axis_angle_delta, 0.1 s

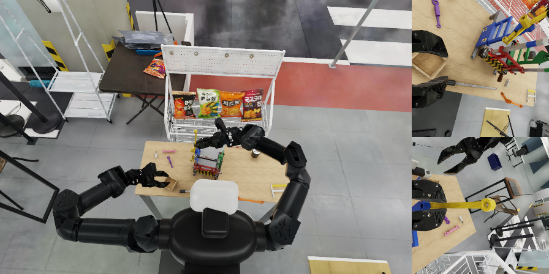R 517 80 263, 3 87 -48, 93 -20 -30, 10. L 349 236 143, 23 -67 -70, -95 -30 -3, 40. Camera -125 42 1408, 52 -1 -85, 2 -100 3

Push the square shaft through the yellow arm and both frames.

right position: 0.1 0.0 0.2; rotation: 0.11 -0.98 0.14 0.3; gripper: 0.0
left position: -0.5 -2.3 -1.3; rotation: 0.89 0.18 -0.42 8.4; gripper: 4.0
